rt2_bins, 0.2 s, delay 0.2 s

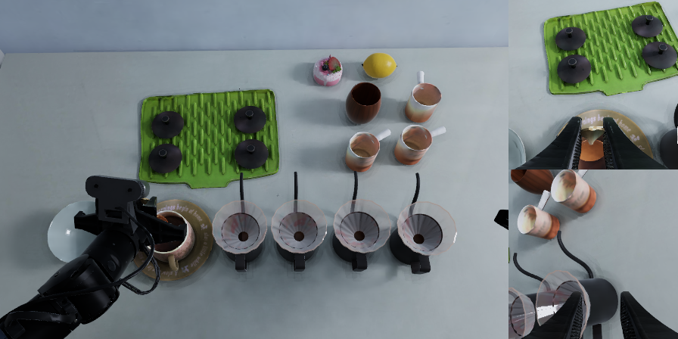R 253 -362 183, 56 33 -76, -20 -84 -51, 27. L 257 224 204, 75 -2 -66, -8 -100 -6, 16. Camera -1 6 862, 44 6 -90, 5 -100 -4

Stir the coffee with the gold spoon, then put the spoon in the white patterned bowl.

0 128 128 128 128 128 128 183 137 149 125 129 151 126 255
